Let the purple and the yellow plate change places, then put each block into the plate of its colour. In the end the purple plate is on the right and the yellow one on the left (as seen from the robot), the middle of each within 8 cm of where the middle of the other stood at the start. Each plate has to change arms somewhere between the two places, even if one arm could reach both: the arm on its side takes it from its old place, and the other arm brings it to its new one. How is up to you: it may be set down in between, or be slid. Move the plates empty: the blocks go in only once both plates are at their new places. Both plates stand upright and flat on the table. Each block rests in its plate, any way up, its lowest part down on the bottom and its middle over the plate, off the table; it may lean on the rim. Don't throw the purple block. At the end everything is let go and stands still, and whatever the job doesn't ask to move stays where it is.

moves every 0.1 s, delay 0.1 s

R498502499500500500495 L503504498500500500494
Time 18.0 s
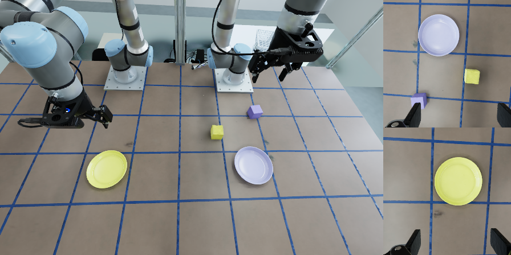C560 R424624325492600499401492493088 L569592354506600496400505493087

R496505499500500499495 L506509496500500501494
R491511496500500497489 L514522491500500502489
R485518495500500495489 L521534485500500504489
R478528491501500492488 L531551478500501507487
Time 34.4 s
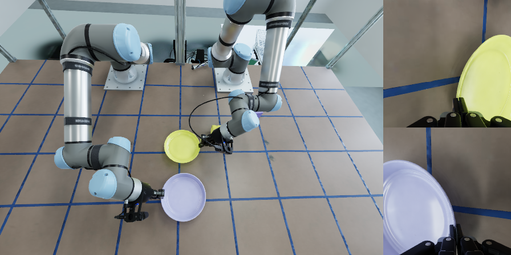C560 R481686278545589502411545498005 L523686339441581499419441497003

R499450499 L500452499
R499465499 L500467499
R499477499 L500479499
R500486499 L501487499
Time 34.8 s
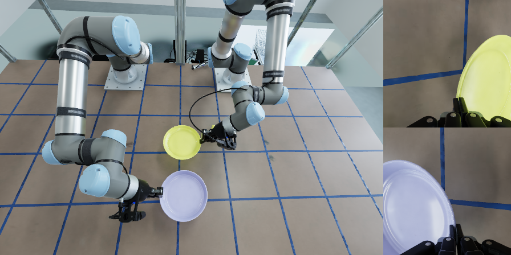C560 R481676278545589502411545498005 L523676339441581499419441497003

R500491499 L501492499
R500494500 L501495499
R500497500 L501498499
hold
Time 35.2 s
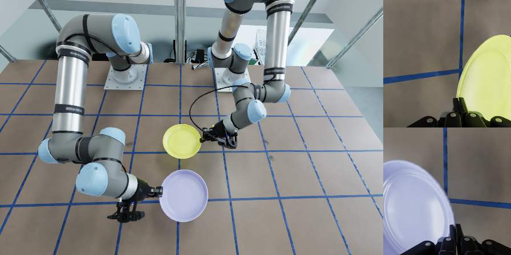C560 R481673278545589502411545498005 L523674339441581498419441498003

hold
R500502500 L500502500
R500503500 L500502500
R500503500 L500502500
R500503500 L500502501
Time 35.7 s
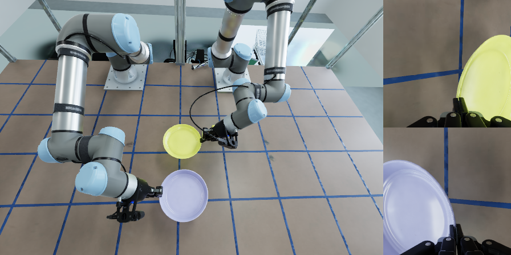C560 R481673277545589501411545497005 L523674338441581498419441498003

R500503501 L500503501
R500502501 L500502501
hold
hold
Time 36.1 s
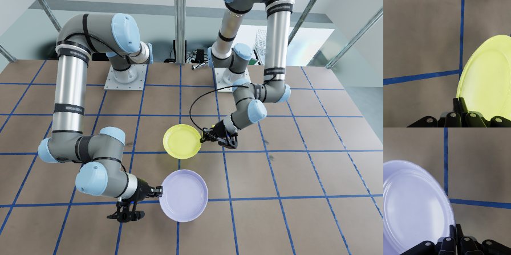C560 R481673278545589501411545497005 L523674339441581498419441498003

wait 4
R495500501 L504500499
R490500503 L509500498
R475500508 L524499494
R462498512 L537499491
R442496519 L557499486
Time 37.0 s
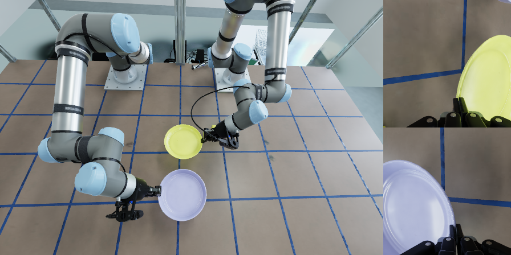C560 R478675279545589502411545498005 L526675338441581499419441497003

R426496524 L573498482
R412496529 L587498479
R403496533 L597499476
R398497535 L603500475
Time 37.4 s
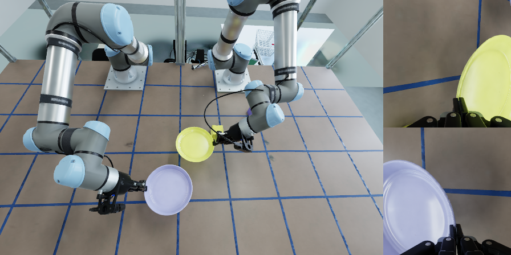C560 R460674285545589502411545498005 L544674334441581498419441497003

R395497537 L606500475
R394497538 L607500475
R393497538 L608500475
R394501537 L607504476
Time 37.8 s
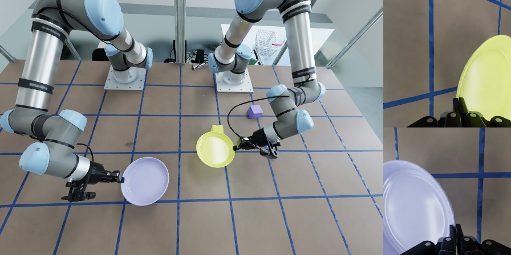C560 R434674293545589502411545498005 L569674328441581498419441497003

R396504537 L606507476
R400513535 L601516477
R404521534 L597525478
R415534530 L585537481
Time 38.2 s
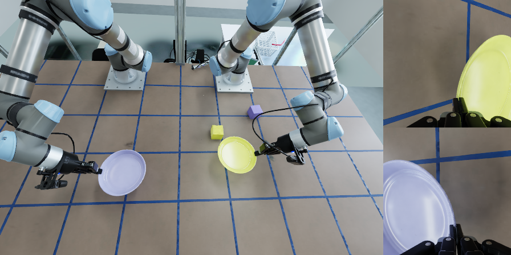C560 R410676302545589502411545498005 L594677322441581498419441497003

R425545527 L574547483
R444548520 L555550488
R459550515 L540550491
R474541509 L525541494
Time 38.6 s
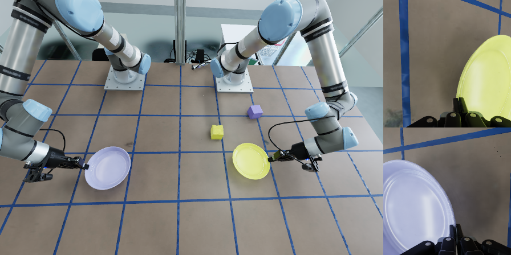C560 R393687307545589502411545498005 L610688318441581498419441497003

R485533505 L515532496
R492521503500500500520 L508521498500500500515
R495512501500500500520 L505512499500500500515
R497506501500500500520 L503506499500500500515
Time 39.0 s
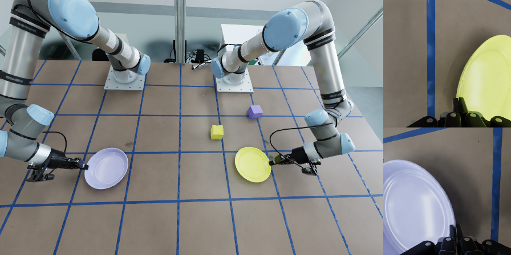C560 R390694309545589502411545498005 L613695318441581499419441497003

R498503500500500500520 L502503499500500500515
R499501500500500500508 L502501499500500500507
hold
hold
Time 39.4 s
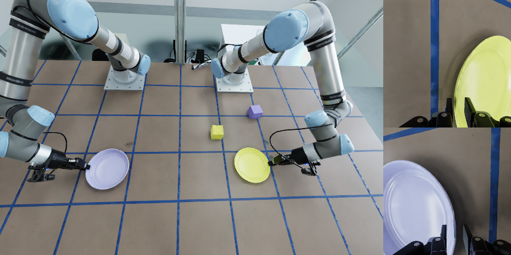C560 R389695309545589502411545498024 L614695318441581499419441497018

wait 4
R499498500 L502496500
R498496500 L506492500
R495491500 L508481502
R493485500 L510472504499500499500
